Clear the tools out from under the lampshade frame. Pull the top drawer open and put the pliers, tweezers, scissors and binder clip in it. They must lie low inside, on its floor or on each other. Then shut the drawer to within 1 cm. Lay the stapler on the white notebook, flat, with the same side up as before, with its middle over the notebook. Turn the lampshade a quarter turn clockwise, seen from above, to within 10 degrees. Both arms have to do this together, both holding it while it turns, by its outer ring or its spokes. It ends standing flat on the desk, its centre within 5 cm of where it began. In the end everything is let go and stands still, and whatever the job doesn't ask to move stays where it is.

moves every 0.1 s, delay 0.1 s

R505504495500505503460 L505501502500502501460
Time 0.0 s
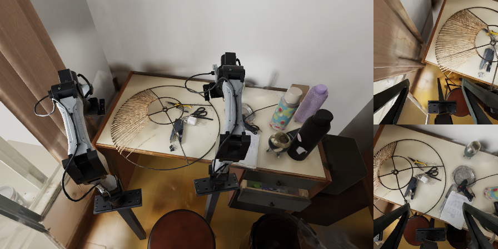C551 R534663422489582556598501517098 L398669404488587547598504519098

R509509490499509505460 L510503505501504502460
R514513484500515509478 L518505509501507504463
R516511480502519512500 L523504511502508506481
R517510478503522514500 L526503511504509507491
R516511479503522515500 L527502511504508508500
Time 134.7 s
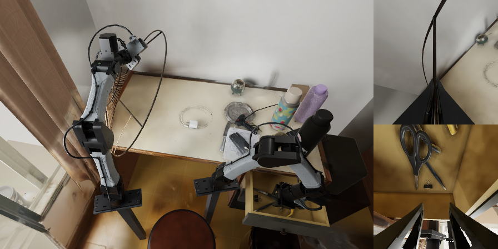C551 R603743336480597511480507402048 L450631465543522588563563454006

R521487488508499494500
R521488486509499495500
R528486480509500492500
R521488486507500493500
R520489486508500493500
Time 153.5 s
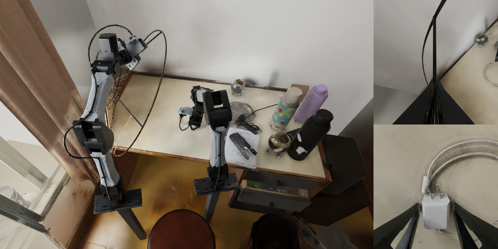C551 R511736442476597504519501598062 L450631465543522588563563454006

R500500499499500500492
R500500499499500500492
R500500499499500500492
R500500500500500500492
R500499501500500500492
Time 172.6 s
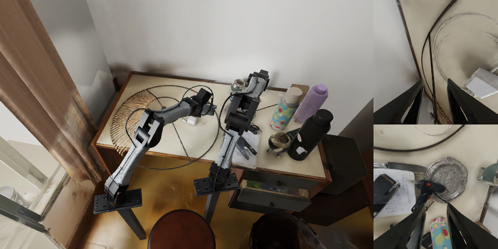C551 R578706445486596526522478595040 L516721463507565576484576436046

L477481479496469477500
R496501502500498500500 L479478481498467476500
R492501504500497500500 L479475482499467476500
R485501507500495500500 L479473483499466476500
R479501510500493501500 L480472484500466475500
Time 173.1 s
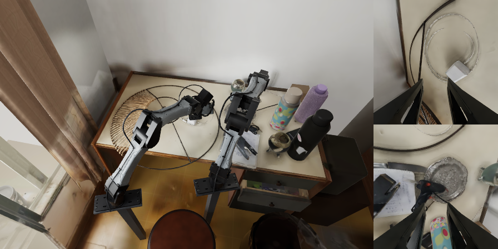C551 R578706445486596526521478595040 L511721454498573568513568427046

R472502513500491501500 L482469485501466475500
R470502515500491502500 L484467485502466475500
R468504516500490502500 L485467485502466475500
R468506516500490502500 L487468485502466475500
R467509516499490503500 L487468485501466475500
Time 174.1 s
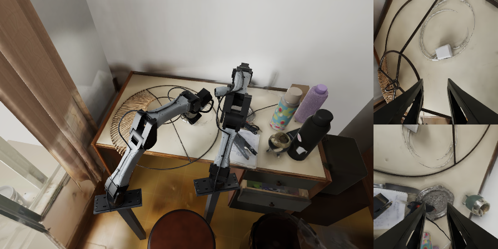C551 R557704456479594526500474596040 L502715439486584552572544447046

R467515515498489503500 L486472483502465479500
R466515515498489503500 L486473482501465480500
R466514514497489503500 L485476481500465480500
R465514514497489503500 L485479481499464481500
R465513514498490503500 L483480480499464482500
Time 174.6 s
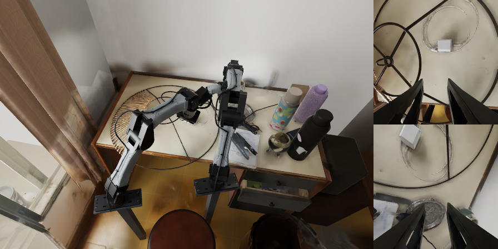C551 R546705462474593524488472595040 L499711433487589544591528470046

R466513514498490502500 L482483480498464483500
R465511513497490502500 L481485479497464484500
R466510513497489502500 L480487478496464485500
R466514513498490502500 L479490478496464485500
R466518514498490502500 L479491478496464486500
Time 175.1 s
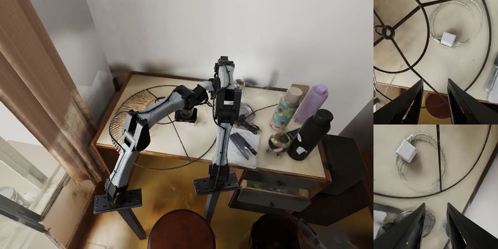C551 R534703468469593522476470592040 L496707425490593535599512498046

R469527511497491502500 L478495479494463488500
R473533510496493502500 L478499481494464490500
R481530507497495501500 L480500486495470492500
R486528504497497501500 L480505491496475496500
R489527502496498501500 L480507494496478498500
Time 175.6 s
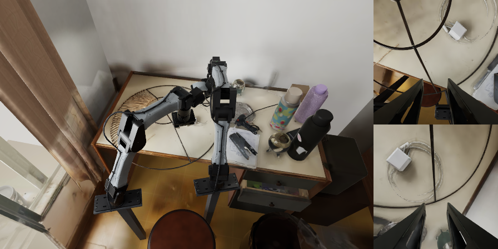C551 R526707473466592521469468590040 L493709418492597524597502525046

R489530499495498501500 L481508496497480500500
R489532498494498500500 L481508497497482500500
R489532497493498500500 L482509497497483501500
R490531496493498500500 L481511498497484502500
R491531497494499500500 L482511498497484502500
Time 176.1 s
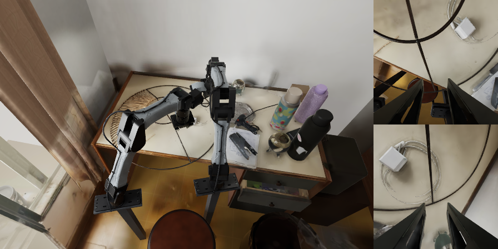C551 R524709474466591522468467589040 L492711417491598520594502533046

R492530497495499500500 L482514498497484503500
R491530496494499500500 L482514499497485503500
R492527495494499500500 L483513499497486503500
R492526495494499500500 L483512500498487503500
R493526495494499500500 L484511500498487503500
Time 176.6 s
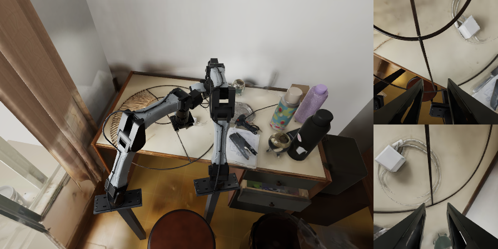C551 R524711475466591522468467589040 L491713416491598518593502536046

R493525495494499500500 L484510500498487503500
R493525495494499500500 L484510501498487503500
R493525495494499500500 L484510501498488503500
R493525495494499500500 L484510501499488503500
R493524495494499500500 L484509501499488503500
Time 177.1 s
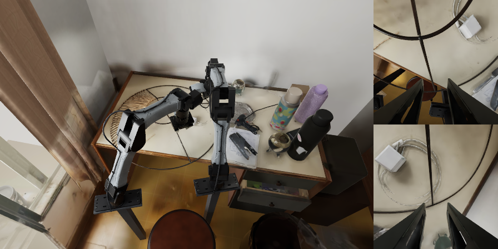C551 R524711474466591522468467589040 L491713416491598517593502537046

R494521496494499500500 L484509500499488503500
R497513498497500500500 L484508500499488503500
R498506499 L484508500499488503500
R499505499 L484508501499488503500
R499504499 L484508501499488503500
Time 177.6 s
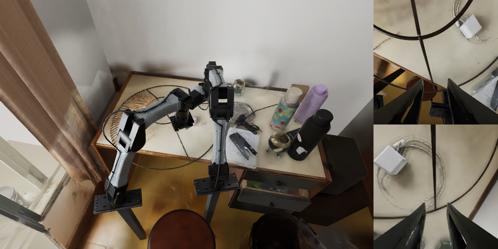C551 R522716474466592518467470590040 L491713416491598517593502537046

R499504499 L484508501499488503500
R498504499 L484508501499488503500
R498504499 L484508501499488503500
R499503499 L487506501499489503500
R499503499 L492502501500492502500
R499503499 L495501500501494501500
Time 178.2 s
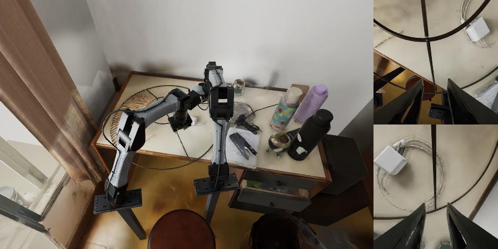C551 R522716474465592518467471590040 L488715416489598515591504542046

R499503499 L496501500501496501500
R499503499 L495501499500496502500
R499503499 L496499500501496501500
R499502499 L496499501501497501500
L496499501501497501500
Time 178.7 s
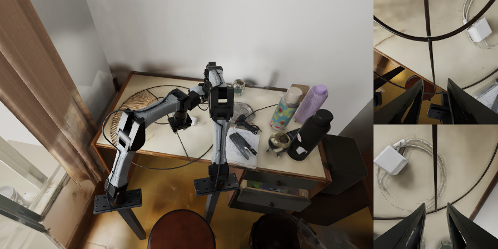C551 R522717474466592517467471590040 L488716416488598514590504544046

L496499501501497501500
L496499500501497501500
L496499501501497501500
L496499501501497501500
L496499501501497501500
R496509502499500500495 L494507502501496502488
R493517504499500500495 L493514504501496502488
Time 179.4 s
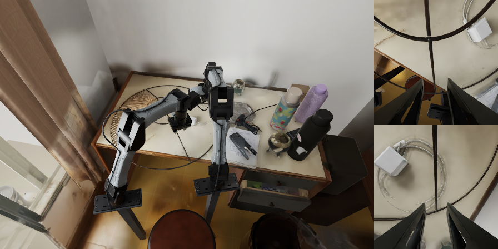C551 R522717474465592517467471590039 L488716416488598514590505544043

R492523504 L492517504501496502494
R493524501 L493514504501496501500
R496520501 L494512503501497501500
R497514501 L495509503501497501500
R498512501 L495507502501497501500
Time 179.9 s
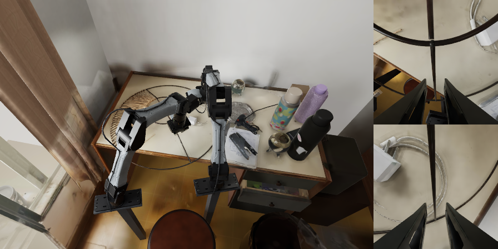C551 R519724475465592517467471590036 L486722417487598514589505546034

R498512501 L496507503502497501500
R498513501 L495508502501497501500
R498514501 L495508502501497501500
R499513500 L495507503501497501500
R500509500 L496504502
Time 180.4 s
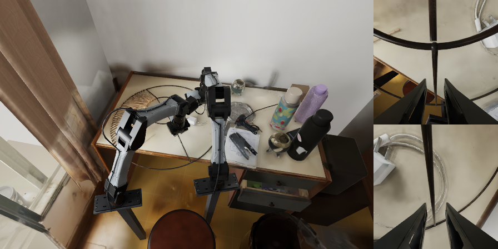C551 R517727476465592517467471590036 L485725417486598514588505547034

R501506499 L497502501
R502505500 L498501501
R502504500 L498501501
R502504500 L498501501
R502504500 L498501501
R502504500 L498501501
R502504500 L498501501
R502504500 L498501501
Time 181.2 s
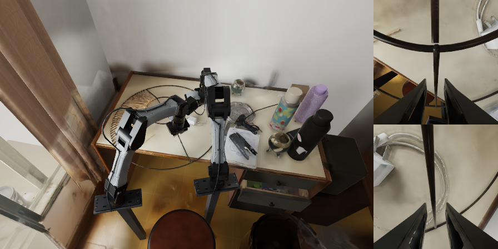C551 R517728476465592517467471590036 L485726418486598515588506548034

R502503500
hold
hold
hold
R501500500500500500464 L500500500500500500466
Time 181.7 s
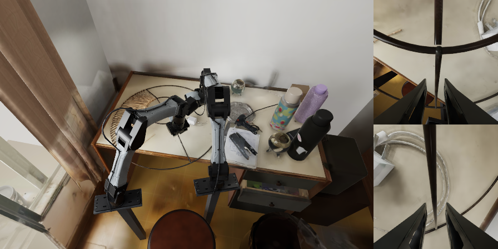C551 R517729476465592516467472590036 L484726418485598515587506549034

R501500500500500500464 L500500500500501500466
R501500500500500500488 L500500500500501500490
L499500498500499500495
R501499501500500500495 L499500498500499500495
R501499501501500500495 L499500498499499501495
L499500498
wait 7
R503492499500502500495 L499492499500500500495
R504484496 L497485498500501500495
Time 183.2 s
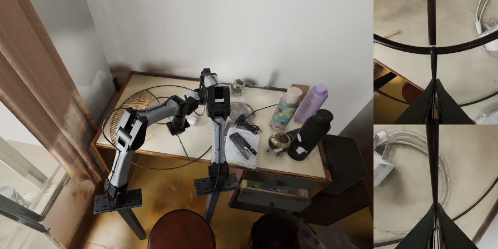C551 R517729476465592516467472590005 L485726418486598516588505548006

R509481487500509500495 L490482495501508499495
R515478478501515500495 L484480492501514499495
R519479467501522500495 L477480491501521498495
R521479463501526500495 L473481494503525497495
R522480461501528499495 L471482498503529497495
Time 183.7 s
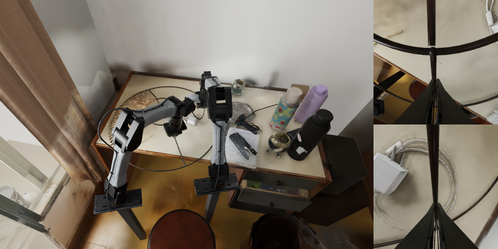C551 R518728468467592519477472593005 L480725414485598513592509539006

R523481460500530499495 L471483502504530496495
R521482459500530499495 L472484506505531496495
R518484457500530499495 L472485507505531497495
R514485457501530500495 L472486510506531497495
R510486457501530500495 L471487511506530497495
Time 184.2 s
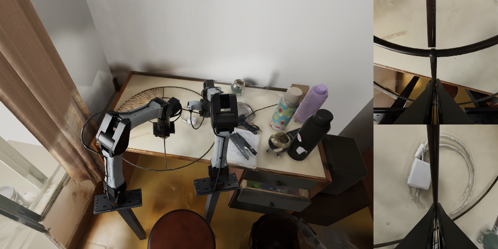C551 R523727450475593528508473596005 L469724411492599513599507507006

R505486457501530500495 L470487514507530497495
R502487458502530499495 L471487516507529496495
R499487458502530499495 L473488519507529496495
R497488459502530500495 L474488521508529496495
R493489460502530500495 L476488523508529496495
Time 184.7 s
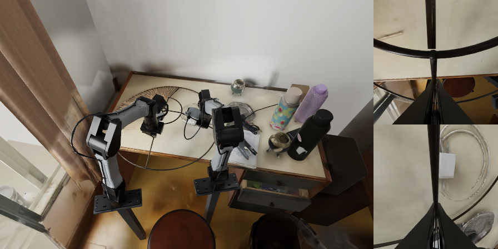C551 R522726433487593535538472588005 L458724413498599512596505473006

R490489460502530500495 L478488524508529495495
R487490461502531500495 L479488526508529495495
R485491462502531500495 L481488528508529494495
R482491465503531500495 L484488532508530494495
R482491466503532500495 L487489536508531493495
